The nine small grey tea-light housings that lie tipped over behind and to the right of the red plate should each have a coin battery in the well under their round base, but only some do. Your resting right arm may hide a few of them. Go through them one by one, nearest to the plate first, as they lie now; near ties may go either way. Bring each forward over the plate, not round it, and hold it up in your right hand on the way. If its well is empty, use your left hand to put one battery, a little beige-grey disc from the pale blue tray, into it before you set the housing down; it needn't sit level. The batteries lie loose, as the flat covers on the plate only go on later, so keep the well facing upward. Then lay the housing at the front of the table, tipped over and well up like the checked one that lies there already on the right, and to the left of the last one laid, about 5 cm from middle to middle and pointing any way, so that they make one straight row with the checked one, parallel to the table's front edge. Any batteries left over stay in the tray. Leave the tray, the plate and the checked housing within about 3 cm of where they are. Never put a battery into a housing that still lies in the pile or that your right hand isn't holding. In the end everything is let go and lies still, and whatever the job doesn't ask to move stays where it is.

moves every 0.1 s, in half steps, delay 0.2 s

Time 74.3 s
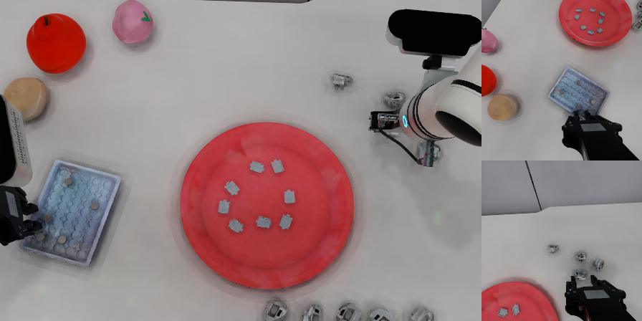C568 R556686335504594534600499492040e589592271 L435687302520598507533500406019e402572258

R502510506 L516508509
R500510504 L516510507
R500510502 L508508504
R500510502 L504506502
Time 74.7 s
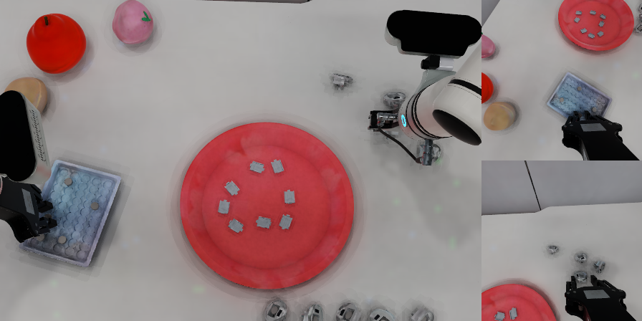C568 R556687336504594534600499493040e588593271 L438689303520598507533500405019e404573260

R500510502 L500504504
R500510504 L500504502
R500510504 L498504502
R500512504
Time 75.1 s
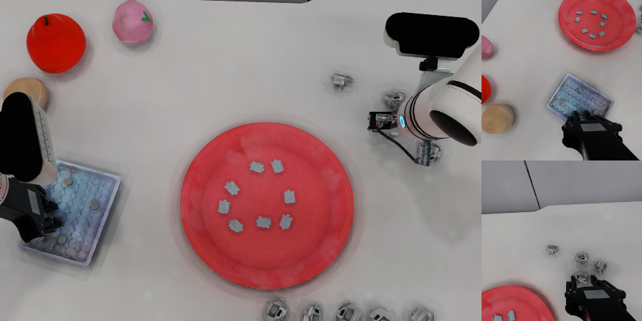C568 R556689337504594534600499493040e587594271 L439690303520598507533500406019e405574261

R500512504
R500512502 L500502500
R500508502500500500477 L500502502500502500481
R500504500500500500477 L500502502500502500481
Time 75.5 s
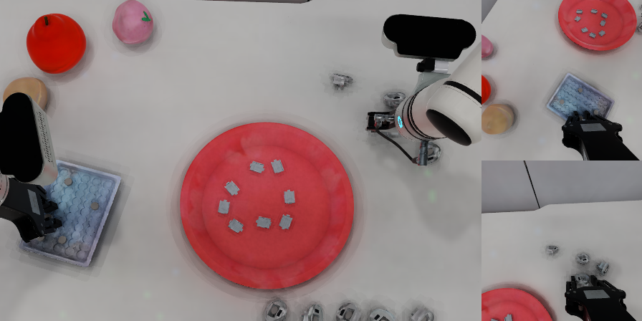C568 R557692338504594534600499493040e585594271 L439690303520598507533500405019e405574261

R500500500500500500486 L500500500500500500491
R500500500500500500488 L500500500500500500492
R500500500500500500488 L500500500500500500492
R500500500500500500488 L498500500500500500492
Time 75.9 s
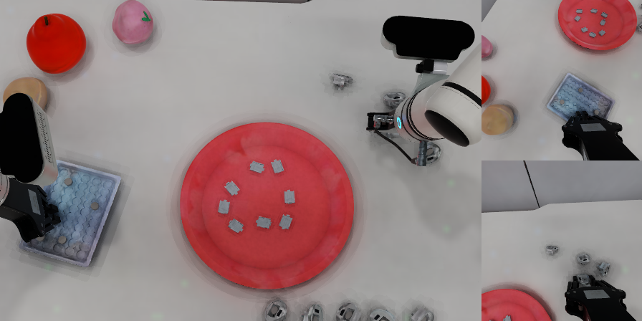C568 R557692338504594534600499493031e585594271 L439690304520598507532500405009e405574261

hold
R494478498 L502478500
R490454493 L504456500
R475440487506492504490 L524442501502498500492
R461440478510486507490 L544438502504496498492
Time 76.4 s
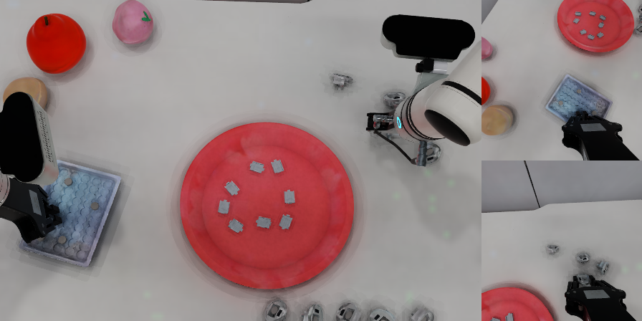C568 R555688337504594533600498492031e587594271 L440687303521598506532499405009e404572261

R454454467512482509490 L560448501504498498492
R452464465514480509490 L558460503504496498492
R462476468512482509490 L552470501
R458480468512482509490 L552472501502500498492
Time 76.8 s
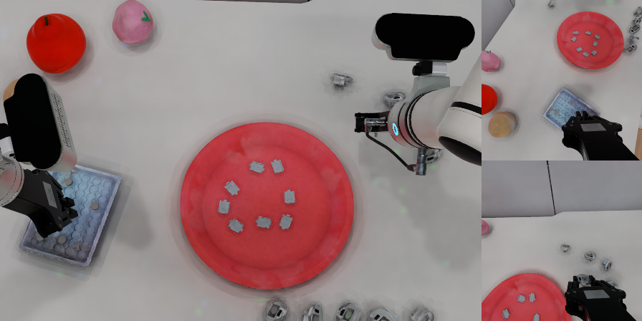C568 R546678331494591541600505504031e594593268 L451677302522597508537500407009e404564263

R452480465514480509490 L560472499502496498492
R454486467510482509490 L552476501
R454486467512482509490 L554478497504500498492
R448482465515478511490 L562476495502496496492
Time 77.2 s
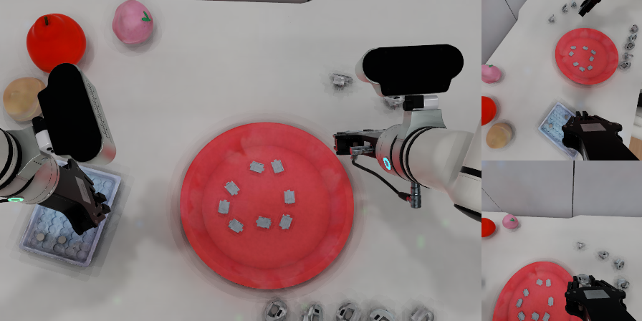C568 R537675325483587547598510518031e599595263 L462671302523597510539500408009e407562267

R463490472510484509490 L546484497
R467490474510484509490 L540486498502500498492
R461486474515478511490 L548482495502496498492
R452486463517474513490 L560478493502498494492
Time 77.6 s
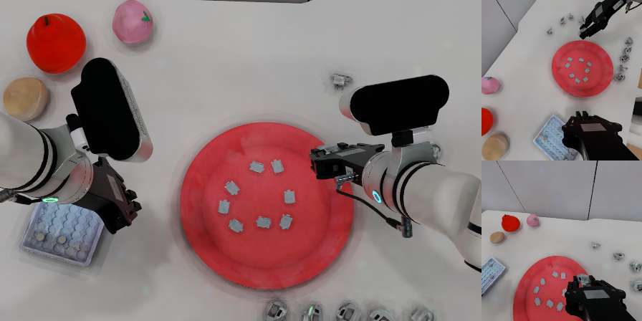C568 R529672320472581552594513531031e602598258 L470668301524596512543501410009e410561270

R460488468517474513490 L554480497502496496492
R462488470515474513490 L546484497502496496492
R467490474515476511490 L548482497504498496492
R471490478517476513490 L540486494502496496492
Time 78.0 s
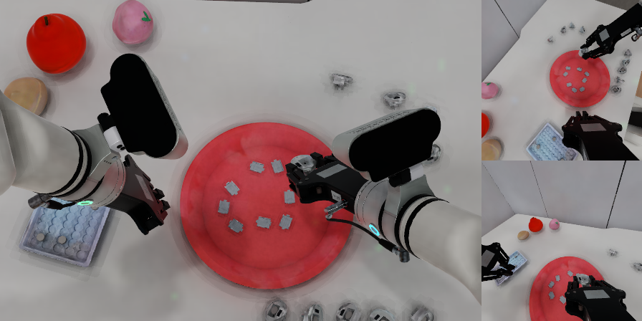C568 R519669313454571554585516550031e607600251 L481664301527595515546500411009e413562273

R475494479517474513490 L540486496502496496492
R481496483517476511490 L532488496502494496492
R481496483517476511490 L532488496502496496492
R483496485515474511490e509498486 L528490496502496496492
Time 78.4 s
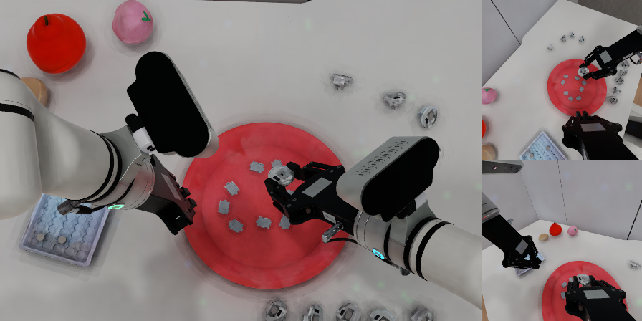C568 R513666309438558552572516567031e610600245 L488661300529594518551501414009e416563275

R487498487515474511490e504500492 L528490498502496496492
R488498491517476511490 L524492497502496496492
R488498491517478513490 L524492497502496496492
R486496491517476513490 L520492495
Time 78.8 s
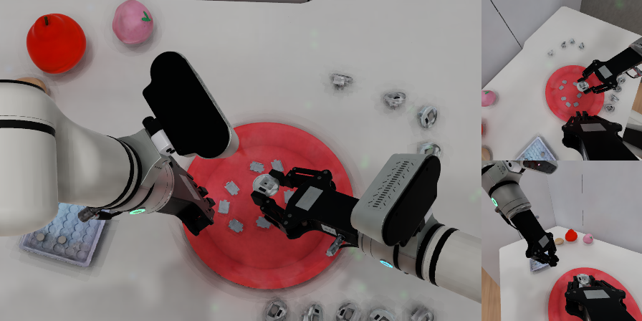C568 R509665305424547545556512582031e611601243 L493659300530593520554500416009e418564276

R488498493515476511490 L518492497
R494498498510486507490e484516497 L512494499
R494498498512484507490e478520495 L512496499
R490496495515478511490 L514496497
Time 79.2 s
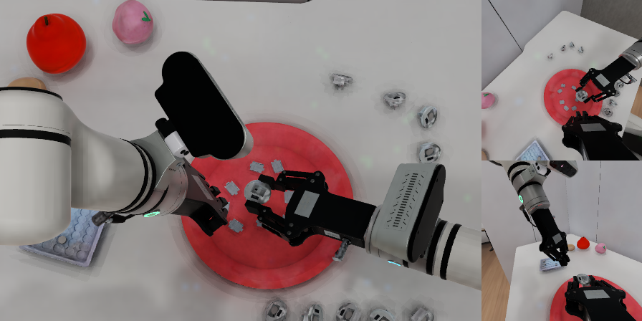C568 R506664303415536537542508590031e608603244 L496658300531593521555500417009e420565277

R492498498514480509490 L516494497
R490498497512484509490 L514494499
R494498498508492504490 L510496499
L506500498
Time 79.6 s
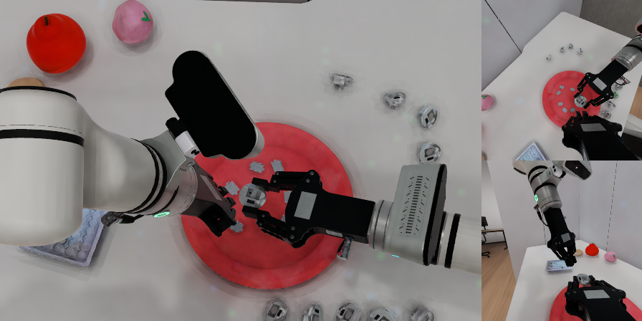C568 R504663302408527528529501596031e604605245 L499657299531593521555500417009e421565278

L502500500
hold
hold
hold
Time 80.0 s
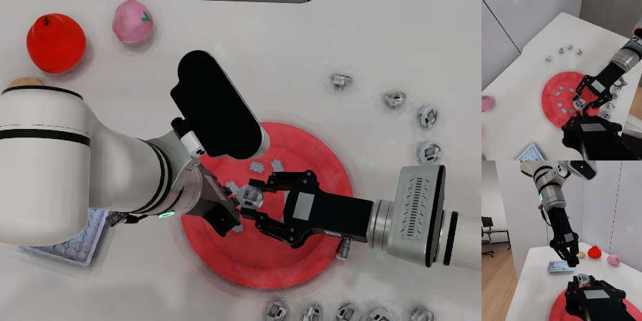C568 R504663302407526527528500596031e602606246 L499657299531593521555500417009e423566279

hold
L512504507
L523510511
L531512512
L532514510
L528512510
L524510507
